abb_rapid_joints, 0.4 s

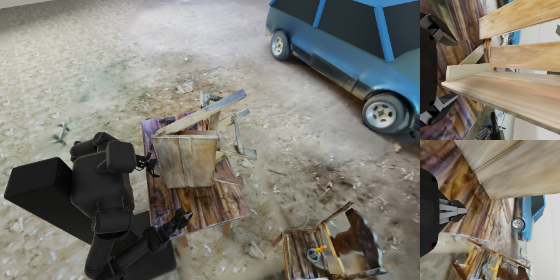R joints 36 -21 8 -131 -11 32 7, 337 -151 133, 76 37 -53, 42 -91 -3, 0. L joints 61 24 8 -132 11 4 -15, 244 222 157, 80 -41 -44, -46 -89 1, 107. Camera 288 -632 1431, 23 61 -76, 94 -35 0
T_ROB_R: MoveAbsJ [35.5,-21.3,7.6,-130.8,-10.7,32.1,6.5], vmax, fine, tool0;
T_ROB_R: g_MoveTo 0.0;
T_ROB_L: MoveAbsJ [61.0,23.5,7.7,-131.6,11.4,4.2,-15.4], vmax, fine, tool0;
T_ROB_L: g_MoveTo 106.6;

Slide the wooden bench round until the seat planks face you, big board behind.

T_ROB_R: MoveAbsJ [24.1,-22.5,12.7,-123.5,-9.7,31.6,11.5], vmax, fine, tool0;
T_ROB_L: MoveAbsJ [59.7,27.5,7.7,-126.2,12.3,-4.0,-21.0], vmax, fine, tool0;
